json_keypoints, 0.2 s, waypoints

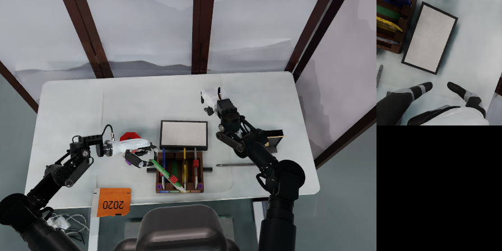R 592 -96 214, 4 25 -97, 93 33 12, 23, tips -29 132 183, -35 171 192, -34 130 137, -57 132 135, -75 133 133. L 355 83 238, -62 -69 -37, 73 -69 7, 5, tips 45 135 178, 51 159 186, 48 129 136, 70 131 131, 89 132 128. Camera 1 -12 1275, 43 -2 -90, -1 -100 2
{"right": {"points": [587.4, -125.8, 329.9, 571.8, -102.6, 211.3, 611.6, -88.4, 216.5], "thumb": [-29.5, 132.2, 182.8], "index": [-35.4, 170.8, 191.5], "middle": [-34.3, 130.2, 137.1], "ring": [-57.0, 132.4, 135.2], "little": [-75.4, 132.6, 133.3]}, "left": {"points": [429.5, 165.9, 282.5, 364.3, 74.3, 239.0, 346.0, 91.5, 237.3], "thumb": [44.9, 135.1, 178.4], "index": [51.2, 158.7, 185.9], "middle": [48.0, 129.2, 135.7], "ring": [69.6, 130.5, 131.1], "little": [88.7, 132.3, 128.3]}}

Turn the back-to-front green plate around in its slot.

{"right": {"points": [587.4, -125.8, 329.9, 569.1, -103.4, 210.9, 614.0, -87.4, 216.8], "thumb": [-29.3, 132.8, 182.4], "index": [-35.3, 170.6, 191.5]}, "left": {"points": [416.3, 147.1, 235.9, 329.5, 67.2, 211.7, 317.0, 82.7, 213.8], "thumb": [44.9, 134.9, 178.5], "index": [51.3, 158.7, 185.9], "little": [88.7, 132.3, 128.2]}}
